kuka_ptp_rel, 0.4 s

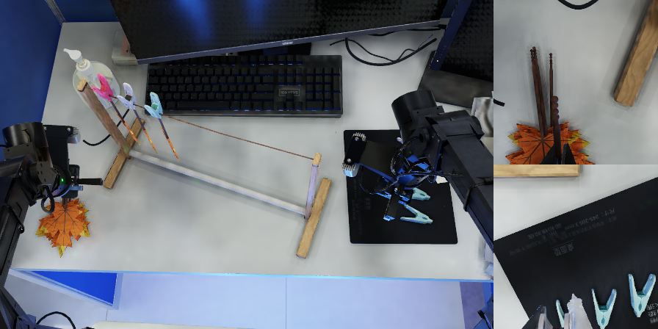R joints 13 98 79 -64 -8 -58, 327 -203 114, 4 17 -99, 95 -33 -2, 16. L joints 17 86 58 -38 -2 17, 329 403 91, 33 13 -94, 2 -99 -13, 3. Camera 7 -19 987, 38 8 -92, 5 -100 -6

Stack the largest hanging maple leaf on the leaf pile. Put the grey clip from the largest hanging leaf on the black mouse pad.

R: PTP_REL {A1 2.81, A2 0.98, A3 -6.38, A4 5.05, A5 4.84, A6 2.67}
R: GRIP(0.0)
L: PTP_REL {A1 0.14, A2 10.89, A3 8.68, A4 -4.16, A5 -6.36, A6 -2.54}
L: GRIP(0.0)
